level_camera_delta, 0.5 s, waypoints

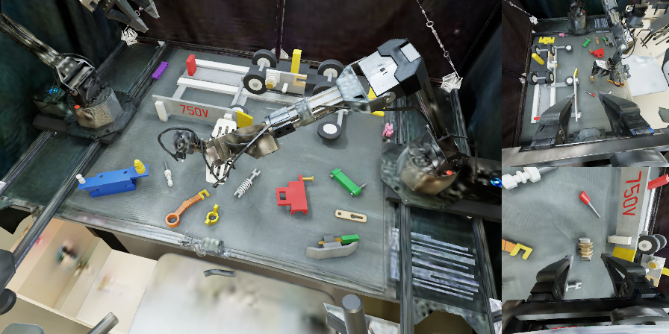R -82 654 519, -15 81 57, 21 -54 81, 57. L -219 348 640, 69 70 -18, -26 0 -97, 46. Camera 708, -1 81 59, 100 1 0

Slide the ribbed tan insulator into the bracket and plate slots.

R504494498500501500501 L503504498500501502499
